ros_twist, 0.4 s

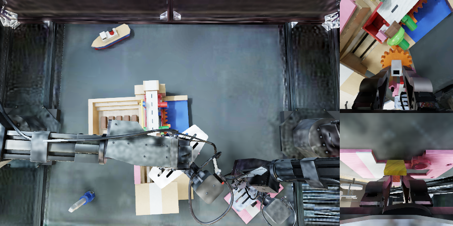R -192 -282 23, -53 -47 -71, 67 -74 -1, 12. L -47 -29 157, -13 -15 -98, 74 -67 1, 19. Camera 0 1 699, 12 0 -99, 1 -100 0

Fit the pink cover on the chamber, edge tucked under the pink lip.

right_twist: {linear: {x: 0.000, y: 0.000, z: 0.000}, angular: {x: 0.00, y: 0.00, z: 0.00}}
right_gripper: {position: 0.000}
left_twist: {linear: {x: 0.009, y: -0.002, z: -0.056}, angular: {x: 0.00, y: 0.00, z: 0.00}}
left_gripper: {position: 0.000}
